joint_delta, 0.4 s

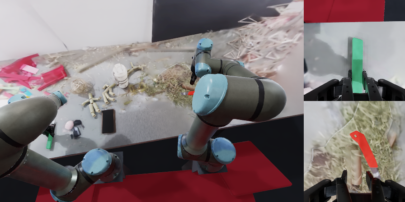R joints 76 -84 119 -127 -90 -77, 483 -271 104, 1 0 -100, -89 45 -1, 43. L joints 126 -78 126 -126 -83 32, 217 657 19, -25 -1 -97, -6 100 0, 23. Camera -137 38 982, 49 -3 -87, -8 -100 -2

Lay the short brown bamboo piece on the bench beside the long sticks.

R511508498499500498499 L501499502498500501520
